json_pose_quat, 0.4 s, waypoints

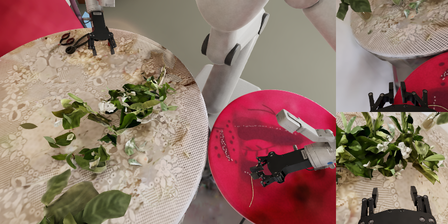R 410 -278 195, 55 57 -61, 84 -34 43, 61. L 484 369 158, 59 -59 -56, -81 -40 -44, 13. Camera 739 307 801, -37 -34 -87, -59 80 -6
{"right": {"position": [0.410, -0.278, 0.195], "rotation": [0.049, -0.692, -0.572, -0.438], "gripper": 0.061}, "left": {"position": [0.484, 0.369, 0.158], "rotation": [0.054, 0.693, -0.546, 0.468], "gripper": 0.013}}

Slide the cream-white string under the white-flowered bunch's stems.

{"right": {"position": [0.383, -0.255, 0.174], "rotation": [0.029, -0.578, -0.743, -0.337], "gripper": 0.060}, "left": {"position": [0.497, 0.382, 0.134], "rotation": [0.042, 0.599, -0.703, 0.382], "gripper": 0.012}}
